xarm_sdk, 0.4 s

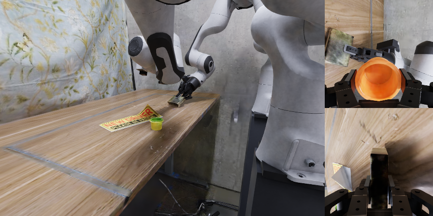R 468 -244 45, 40 73 -55, -28 -48 -83, 19. L 469 -88 192, 1 -94 -34, 1 -34 94, 54. Camera 119 753 254, 41 -88 -25, -91 -42 0
right.set_servo_cartesian([468.5, -243.6, 44.8, -123.5, 0.5, -29.3])
right.set_gripper_position(189)
left.set_servo_cartesian([469.3, -87.6, 192.4, 110.1, 0.4, 0.5])
left.set_gripper_position(539)

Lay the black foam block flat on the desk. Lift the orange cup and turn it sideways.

right.set_servo_cartesian([467.7, -239.8, 44.6, -122.9, -0.1, -28.3])
right.set_gripper_position(0)
left.set_servo_cartesian([477.0, -94.1, 220.4, 97.9, 0.1, 0.3])
left.set_gripper_position(139)
